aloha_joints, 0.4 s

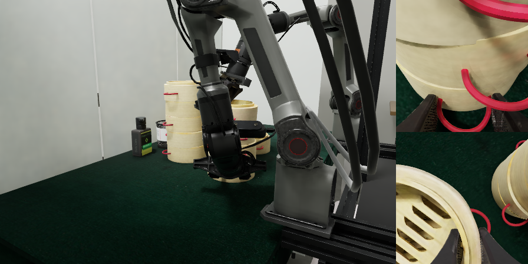R joints 53 105 -86 -2 51 0, 279 53 189, 27 32 -91, 80 -60 2, 14. L joints 9 118 -10 69 -61 13, 197 156 32, 33 -76 -56, -91 -41 1, 43. Camera -106 773 289, 53 -82 -22, -84 -54 0
[0.150, 2.061, -0.183, 1.205, -1.063, 0.231, 0.43, 0.930, 1.841, -1.493, -0.037, 0.887, 0.005, 0.14]

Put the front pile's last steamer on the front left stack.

[0.144, 2.058, -0.177, 1.190, -1.053, 0.241, 0.00, 0.925, 1.859, -1.500, -0.004, 0.911, -0.022, 0.00]
